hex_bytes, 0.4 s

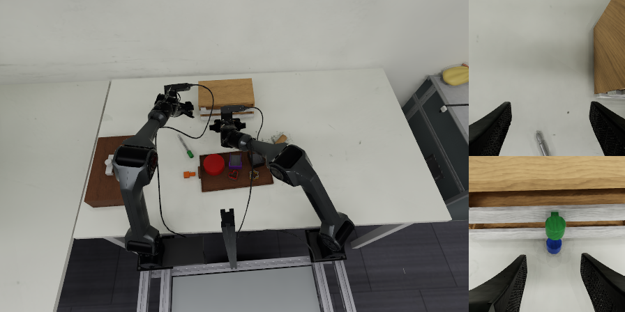R -43 894 668, -6 64 76, 100 1 7, 52. L -245 839 684, -7 84 54, 99 0 13, 78. Camera 954, -1 87 49, 100 1 0

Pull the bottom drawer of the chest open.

7EF80F8757F87FF7FA8B77FC8067FD800800800368
